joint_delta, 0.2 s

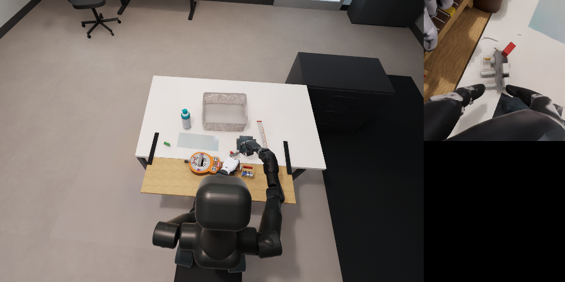R joints -53 -25 14 42 -39 -19 35, 578 -138 78, -9 56 -82, 91 38 16, 23, tips -16 95 167, -16 143 177, -33 104 137, -39 104 115, -53 104 115. L joints -29 -16 -22 7 87 12 -38, 461 -112 58, -5 -57 -82, 89 -40 23, 36, tips 42 105 149, 42 166 146, 50 116 106, 63 116 91, 86 113 82. Camera -88 29 1286, 52 3 -86, 8 -100 2

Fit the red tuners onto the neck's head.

R470523529548478503469506t500500500 L502503502499498499503485t500499500i500500500l500500500
